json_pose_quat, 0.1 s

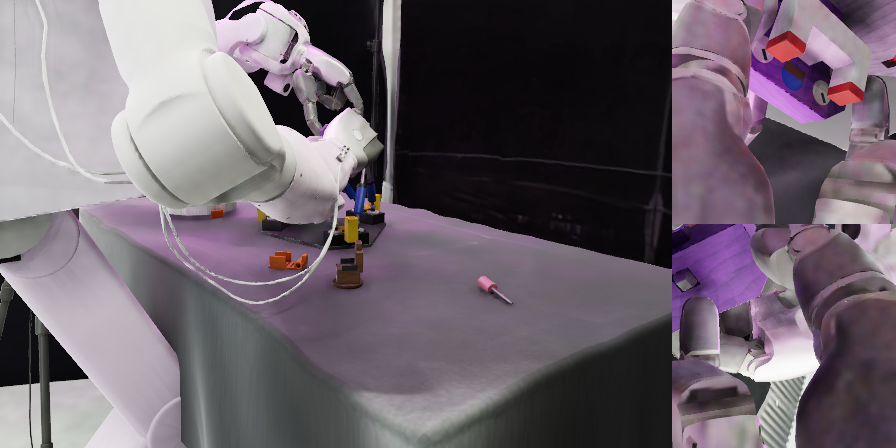R 383 -65 190, 40 90 -16, -88 33 -34, 28, tips -50 -78 196, -47 -113 195, -27 -78 95, -8 -80 90, 11 -87 79. L 420 -26 196, -7 -22 -97, 94 -33 1, 49, tips -55 66 196, -54 126 196, -30 81 94, -8 84 90, 10 90 79. Camera -225 -891 267, 58 78 -22, 80 -60 0
{"right": {"position": [0.383, -0.065, 0.190], "rotation": [0.596, -0.522, 0.555, 0.251], "gripper": 0.028, "thumb": [-0.050, -0.078, 0.196], "index": [-0.047, -0.113, 0.195], "middle": [-0.027, -0.078, 0.095], "ring": [-0.008, -0.080, 0.090], "little": [0.011, -0.087, 0.079]}, "left": {"position": [0.420, -0.026, 0.196], "rotation": [0.072, 0.811, 0.572, -0.095], "gripper": 0.049, "thumb": [-0.055, 0.066, 0.196], "index": [-0.054, 0.126, 0.196], "middle": [-0.030, 0.081, 0.094], "ring": [-0.008, 0.084, 0.090], "little": [0.010, 0.090, 0.079]}}

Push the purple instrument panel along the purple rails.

{"right": {"position": [0.382, -0.069, 0.190], "rotation": [0.597, -0.521, 0.556, 0.249], "gripper": 0.031, "thumb": [-0.050, -0.079, 0.196]}, "left": {"position": [0.420, -0.025, 0.197], "rotation": [0.071, 0.811, 0.573, -0.094], "gripper": 0.052, "index": [-0.054, 0.125, 0.196]}}
